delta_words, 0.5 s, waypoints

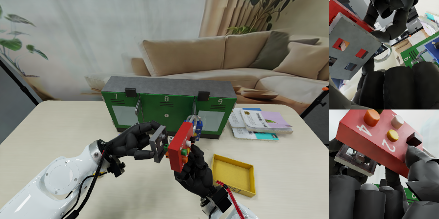R 54 337 207, 0 -84 54, 90 -24 -37, 22, tips -4 -137 189, -3 -165 188, -20 -127 109, -5 -129 101, 11 -124 92. L -17 330 200, 88 -22 -41, 45 17 88, 54, tips -38 100 193, -36 166 190, -34 122 110, -15 126 104, -3 128 97. Camera 613, -1 70 71, 100 1 0

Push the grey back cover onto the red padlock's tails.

R right 1 down 1 away 1 tipaway 0 close 22t499499500i500499500 L right 2 down 1 near 1 tipaway 0 close 44t500500500i500500500
